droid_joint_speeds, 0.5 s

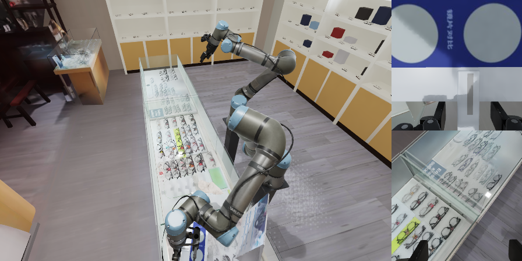R joints -125 -55 -111 -78 84 14, 186 -611 412, 30 -37 -88, -77 -63 0, 88. L joints -57 -123 -90 -57 89 -127, 627 531 39, 0 0 -100, 34 94 0, 54. Camera 623 820 1023, -18 -71 -67, -97 25 0

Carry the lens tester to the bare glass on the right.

[0.00, 0.00, 0.00, 0.00, 0.00, 0.00, 0.00, 0.00, -0.01, -0.01, 0.02, 0.00, 0.00, 0.43]
